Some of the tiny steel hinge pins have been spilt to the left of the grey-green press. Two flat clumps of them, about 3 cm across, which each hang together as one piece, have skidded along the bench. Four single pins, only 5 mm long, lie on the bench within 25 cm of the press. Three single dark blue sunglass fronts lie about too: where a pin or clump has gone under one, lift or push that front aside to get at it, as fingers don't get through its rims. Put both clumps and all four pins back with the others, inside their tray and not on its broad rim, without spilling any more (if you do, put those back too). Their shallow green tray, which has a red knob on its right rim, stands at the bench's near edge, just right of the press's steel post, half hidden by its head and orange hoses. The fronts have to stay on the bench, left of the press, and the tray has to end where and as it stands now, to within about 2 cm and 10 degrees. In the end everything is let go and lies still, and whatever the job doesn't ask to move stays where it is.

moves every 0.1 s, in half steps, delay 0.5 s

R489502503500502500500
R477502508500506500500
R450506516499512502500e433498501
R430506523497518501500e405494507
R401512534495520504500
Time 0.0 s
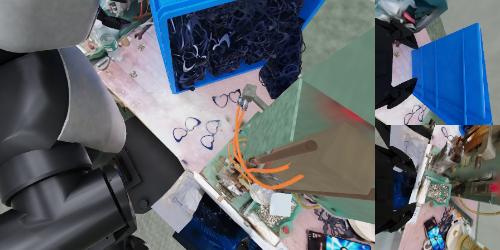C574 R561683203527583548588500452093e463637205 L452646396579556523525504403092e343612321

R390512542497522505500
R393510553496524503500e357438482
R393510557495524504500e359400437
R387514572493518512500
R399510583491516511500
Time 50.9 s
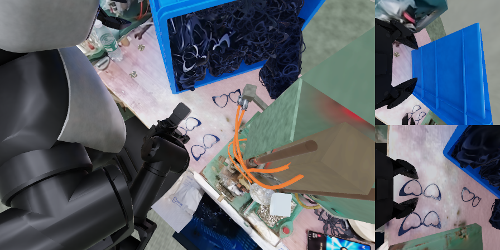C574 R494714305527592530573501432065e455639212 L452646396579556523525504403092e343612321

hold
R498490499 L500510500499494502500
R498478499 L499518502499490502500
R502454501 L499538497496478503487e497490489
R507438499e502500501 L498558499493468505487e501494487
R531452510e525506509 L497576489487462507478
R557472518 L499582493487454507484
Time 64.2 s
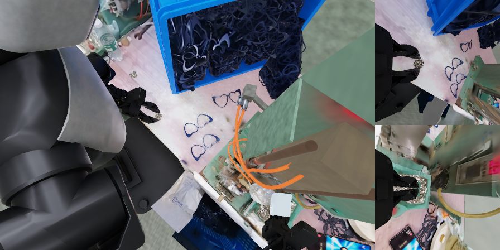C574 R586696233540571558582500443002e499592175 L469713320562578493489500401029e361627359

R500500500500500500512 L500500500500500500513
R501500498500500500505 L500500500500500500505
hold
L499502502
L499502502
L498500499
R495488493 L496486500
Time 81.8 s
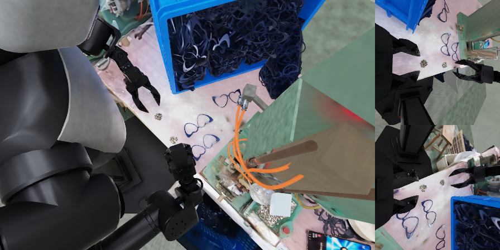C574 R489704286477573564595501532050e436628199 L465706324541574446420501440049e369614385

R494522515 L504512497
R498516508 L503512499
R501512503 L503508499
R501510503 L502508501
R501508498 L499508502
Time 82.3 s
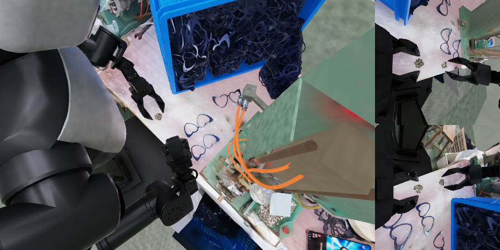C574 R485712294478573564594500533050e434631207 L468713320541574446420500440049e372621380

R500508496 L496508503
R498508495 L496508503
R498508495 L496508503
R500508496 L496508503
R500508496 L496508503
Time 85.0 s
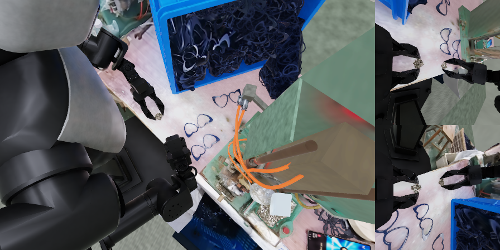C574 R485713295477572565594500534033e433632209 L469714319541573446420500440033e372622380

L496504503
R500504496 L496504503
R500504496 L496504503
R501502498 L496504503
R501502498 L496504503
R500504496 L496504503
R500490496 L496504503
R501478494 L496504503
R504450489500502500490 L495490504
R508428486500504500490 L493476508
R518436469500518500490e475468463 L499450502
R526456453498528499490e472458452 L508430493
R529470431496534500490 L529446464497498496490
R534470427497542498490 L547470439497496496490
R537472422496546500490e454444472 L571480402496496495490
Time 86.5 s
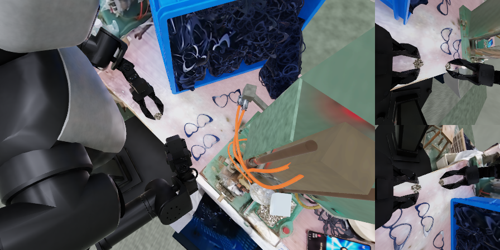C574 R486705292478574564595501532033e430629207 L467713320540574446420499440033e372622380

R535472421496544500490e468444464 L584484386494494494490
R536472419494540499490 L578490388494496494490e558572416
R538474420496542500490 L566498406496496495490e553556422
R543476419497542501490e477462487 L544518437
R543480414497540501490e490464474 L528536465
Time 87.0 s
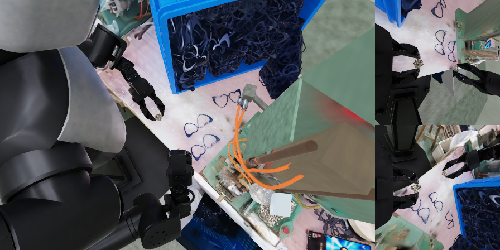C574 R495697276501576565600501497033e420619202 L474705311541575448422499437033e375625376

R542482411497534501490 L513540489
R545482411497536501490 L508528493
R551484409497538501490e498486492 L508512498
R553482413498538499490e505488482 L508498498
R559482411498532499490 L504498500
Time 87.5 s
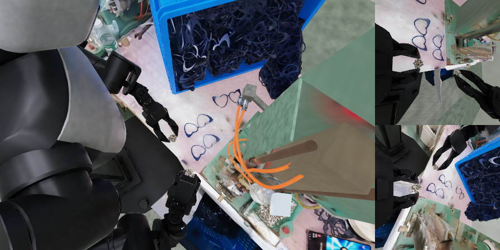C574 R506692254524579557592501460033e413610199 L487710293544573448424499435033e385638362

R570482415501528498490 L504498500
R595482427503516495490e564520451 L504498500
R612482439503504495490e592514425 L504498500
R620486445503494495490 L504498500
R623486456506492494490
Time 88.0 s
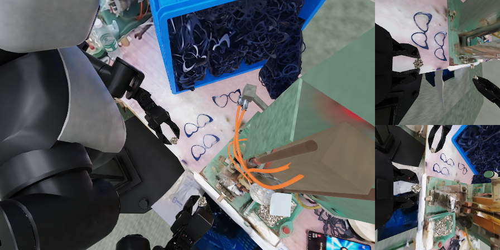C574 R518689230540581544573501432033e416608195 L487714292545572447424499435033e386639360

R627488477507492492490
R629488494507490492490e619518470
R624492528508490493490e620516482
R620498548508490493490
R608502565509490491490
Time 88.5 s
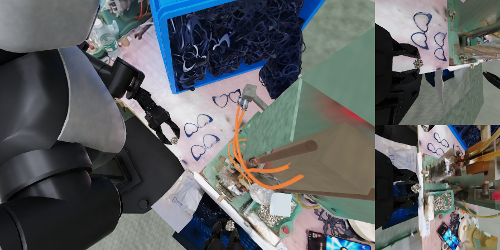C574 R545687213544578544570501429033e435613185 L488714292545572447424500435033e386639360

R599504564508492493490
R572514556506494497490
R553520545505496496490
R534532537
R526538535
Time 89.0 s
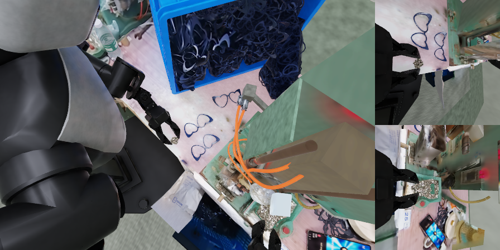C574 R576686219545573552576500435033e462619182 L488714292545572448424500435033e387639360

R518532529
R514524524
R507512516e513496501
R501502510e507494495
hold
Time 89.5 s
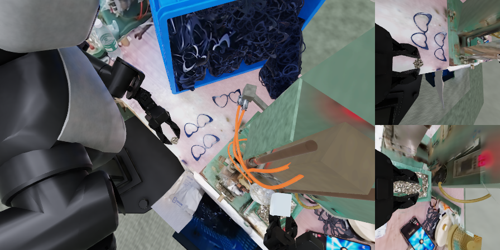C574 R589693228545571555577500436033e476623187 L488714292545572448424500435033e387639360

R500500504
R500500504
R499498506
R500496504
R501498503
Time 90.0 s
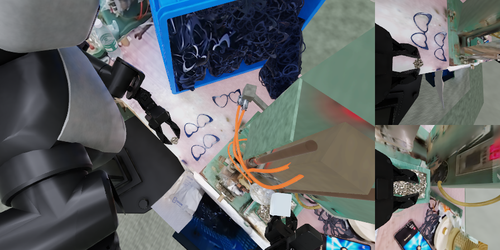C574 R590696231545570555577500436033e480624188 L488714292545572448424500435033e387639360

hold
hold
hold
R500500500500500500514 L500500500500500500514
R500500500500500500512 L500500500500500500512
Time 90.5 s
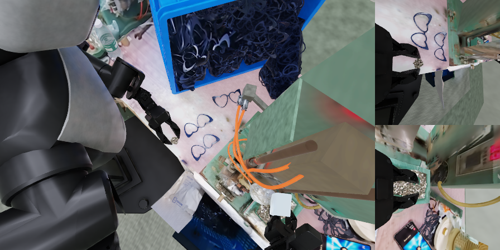C574 R590696231545570555577500437033e480624188 L488714292545572448424500435033e387639360

R500500500500500500510 L500500500500500500510
hold
hold
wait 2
R494488494 L495490504
R489478487 L491480511
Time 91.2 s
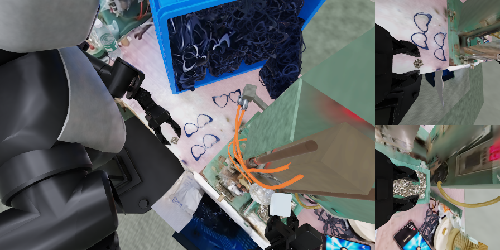C574 R590696231545570555577500437043e479623188 L488714292545572448424500435044e386638360

R474456469 L476458526
R456442455499502502500 L462440539502498501500
R427456441495504504500 L449438559503490504500
R404476435493506505500 L438446575504482505500
R382496437492508507500 L432460586508478507500
R376498443492510507500 L429464586507476508500
R372502467492510507500 L437470577505478507500
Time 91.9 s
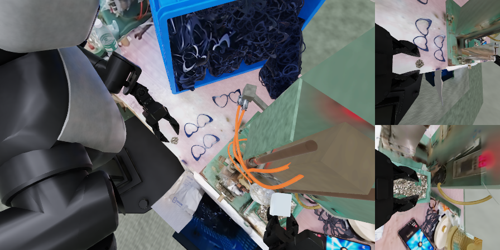C574 R585688226545571555577501436044e471620184 L485705296546572448425500434044e381635364

R370502492492510507500e382456506 L443476569505482507500
R369506521494510506500e387454515 L459484548506488506500
R370508535494510506500 L474490531505492503500
R374512558496502507500 L487496511
R381512569497496505500 L493500505
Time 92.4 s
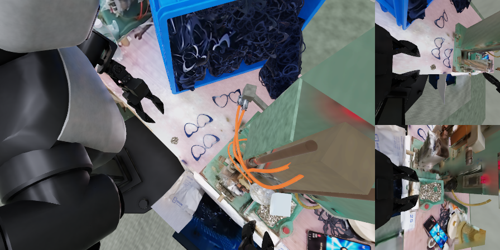C574 R557685213545576547572500431044e447613180 L469694316550577460439499421044e364624370

R401512582501482503500e467432486
R418512589502472501500e505436462
R431516592501464503500
R437516597502462501500
R447512599503460499505
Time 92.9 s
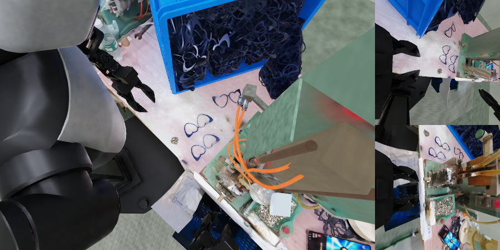C574 R526688224544580542569499428044e424602183 L464692323551579466444500417044e357616371

R446514598504460500505e561506468
R452514595505456498505e575514468
R453520588503454499500
R457526581504452500500
R460528576507450499500
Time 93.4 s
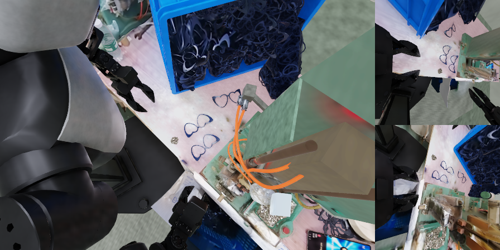C574 R509691248529579554588500452045e428595177 L463692323551579466444500417044e356616371

R464532569505450498500
R467532568504450500500
R472528562504454500500
R481522563507466499500
R494516544507480499500
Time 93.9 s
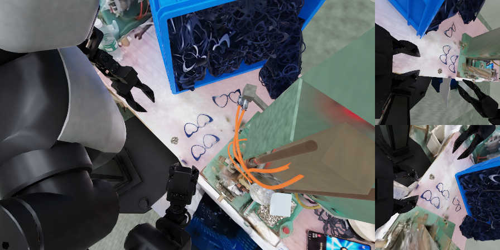C574 R497696270504576565600501493050e443603174 L463692323551579466444500417044e356616371

R501510528504488500500e478542556
R501506510e487522532
R508500507
R505500498
hold
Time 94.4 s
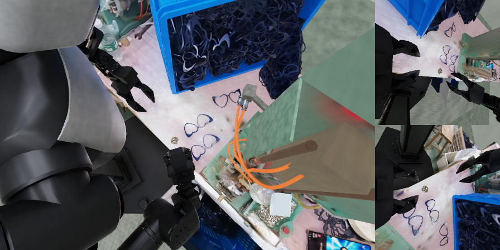C574 R489703284479573565595500531050e443621187 L463692323551579466444500417044e356616371

hold
hold
hold
hold
hold
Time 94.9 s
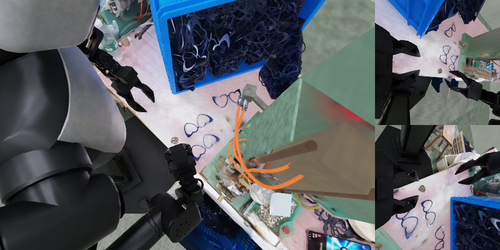C574 R489703285477573565594500533050e441626195 L463692323551579466444500417044e356616371

R497510510
R495518518500498500500
R489528533500494500500e478532561
R491534541500494500500e478538572
R495530538502496501500
R496526528
R496520516
R498516508
R501508503500498500460
R501502503501498498460
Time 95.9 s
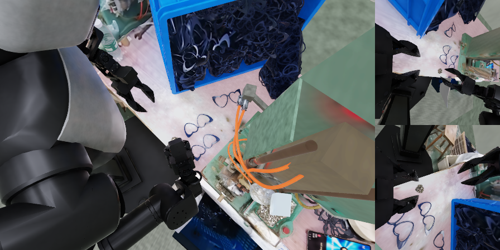C574 R487710292475573563593500537050e438631204 L463692323551579466444500417044e356616371

R502502501501500498460
R500504500500500500468
R501504498500500500468
R499504497500500500468
R499504497
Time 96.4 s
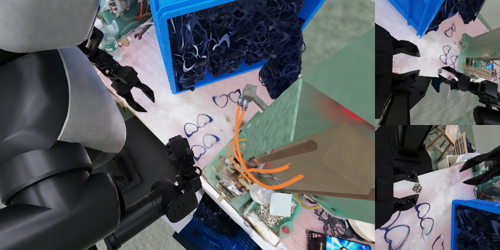C574 R487713294474573563592500538033e437634208 L463692323551579466444500417044e356616371

R501504498
R499504497
R499504497
R499504497
R499504497
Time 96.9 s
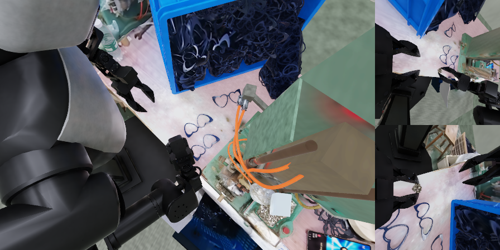C574 R487713294474572564592500538033e437633208 L463692323551579466444500417044e356616371

R501504498
R501504498
R499504497
R499504497
R501504498
R499504497
R499504497
R500490496
R501476494
R507446488500504500490
R511428481500508500490
R520440461498522499490
R528460445497534498490e459454459
R532470426496542500490e457444451
R531470419494544499490
R535474417494548499490
R536472419496548500490e452442480
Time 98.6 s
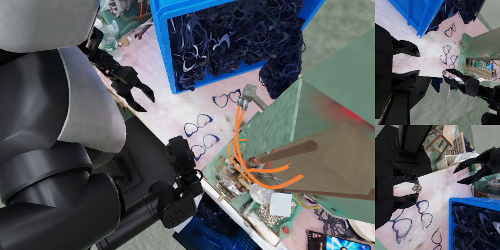C574 R489702289479574564595501531033e431629206 L463692323551579466444500417044e356616371

R540476412494548499490e466444470
R538476411493544501490
R542480409496542503490
R549480408498542499490e484472491
R552484403496542500490e494472478
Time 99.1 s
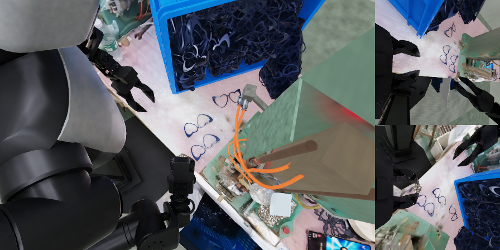C574 R499695270507576564599501487033e418617201 L463692323551579466444500417044e356616371

R547484403495538502490
R555482405497538498490
R560482405498540499490e510498487
R578484409499526497490e542512462
R600484416500514496490
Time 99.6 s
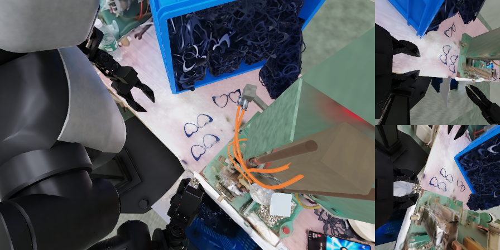C574 R510691246529579553586502450033e413609199 L463692323551579466444500417044e356616371

R620484429501500494490
R628482447504488493490e619518427
R633484462504484493490e628508430
R630490467504482493490
R627492511507480492490
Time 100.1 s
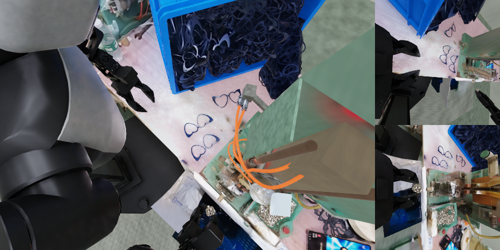C574 R527688222542580542570501428033e421610193 L463692323551579466444500417044e356616371

R621498542508482493490
R605500575510480494490
R594502582510482494490
R571512574507488495490
R551522556504492497490
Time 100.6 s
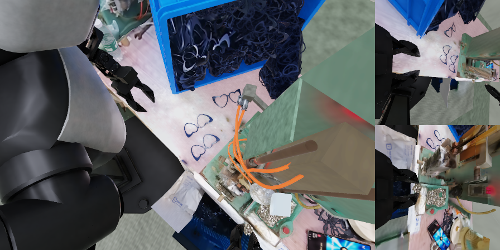C574 R559686213540576551579500438033e449616181 L463692323551579466444500417044e356616371

R536534543
R532538536
R521534528
R517526523e523502508
R511514513e515498502
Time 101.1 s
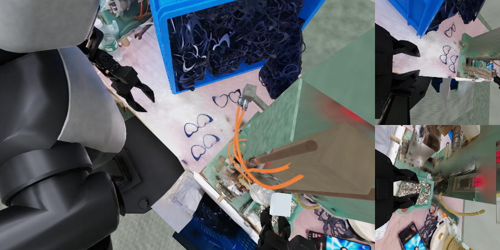C574 R579689230535571561586501449033e473621184 L463692323551579466444500417044e356616371

R502504505
R502498501
R503496502
R503496504
R501496503
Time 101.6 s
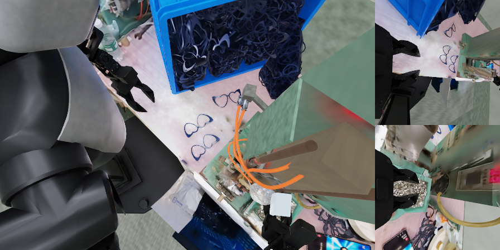C574 R584697236535571561586501450033e480623188 L463692323551579466444500417044e356616371

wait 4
R500500500501500498514
R500500500501500498512
R500502500500500500510
hold
hold
hold
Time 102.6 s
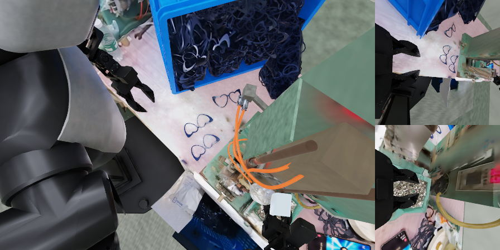C574 R585696236536571561587500450033e480623188 L463692323551579466444500417044e356616371

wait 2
R496490495
R491480488
R477458471
R467440456499502502500
R454446435493510505500
R443460422487516507500
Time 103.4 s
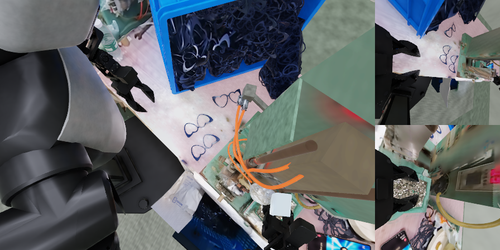C574 R584696236536571561586500450044e478622186 L463692323551579466444500417044e356616371

R441476426486516508500
R447482434487514507500
R464486457491510504500
R479492472495506504500
R491494488
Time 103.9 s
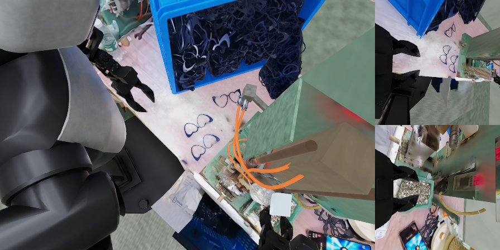C574 R575685223537574556583501444044e470617180 L463692323551579466444500417044e356616371

R496496495
hold
hold
hold
hold
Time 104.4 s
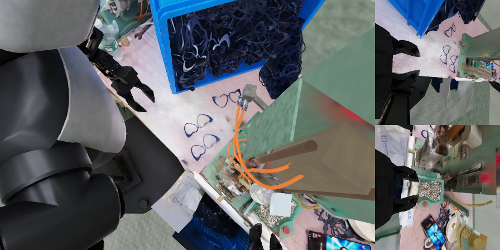C574 R567683213538580547578500437044e460613177 L463692323551579466444500417044e356616371

hold
hold
hold
hold
hold
